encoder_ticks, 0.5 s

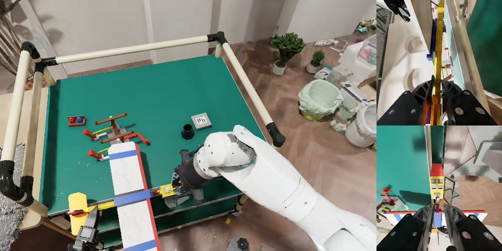R joints -51 -61 47 -92 163 -34 -77, 445 -21 82, 11 50 -86, -99 -5 -15, 22. L joints 62 -32 0 -86 26 24 59, 436 213 63, 92 -38 10, 16 13 -98, 15. Camera 183 14 767, 56 -15 -82, -24 -97 1
1471,1357,2581,998,3900,1666,1167,22,2756,1689,2052,1071,2350,2321,2719,15

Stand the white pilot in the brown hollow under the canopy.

1439,1435,2622,900,3926,1649,1146,30,2733,1688,2034,1062,2328,2308,2693,0
